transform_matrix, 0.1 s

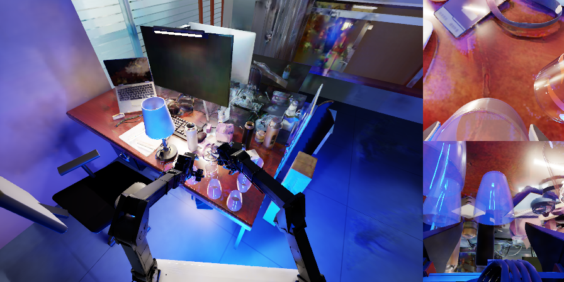R 486 -33 124, 62 -17 -77, 24 97 -1, 87. L 455 191 68, 63 -15 -76, -23 -97 0, 65. Camera -52 56 846, 69 4 -73, 6 -100 0
right matrix: -0.745 0.244 0.621 0.486 0.181 0.970 -0.165 -0.033 -0.642 -0.011 -0.767 0.124; gripper: 0.087
left matrix: 0.738 -0.232 0.634 0.455 -0.173 -0.973 -0.153 0.191 0.652 0.003 -0.758 0.068; gripper: 0.065

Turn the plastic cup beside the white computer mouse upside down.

right matrix: -0.746 0.245 0.620 0.491 0.180 0.970 -0.166 -0.035 -0.641 -0.012 -0.767 0.118; gripper: 0.088
left matrix: 0.750 -0.232 0.620 0.452 -0.175 -0.973 -0.151 0.191 0.638 0.005 -0.770 0.065; gripper: 0.088
